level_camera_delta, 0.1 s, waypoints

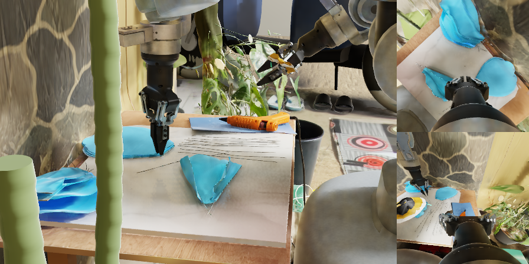R 135 326 1269, -81 58 10, 10 -4 99, 103. L -75 400 1014, -3 100 -2, -61 0 79, 12. Camera 439, 0 34 94, 100 0 0

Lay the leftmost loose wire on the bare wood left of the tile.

L502504500500500500502
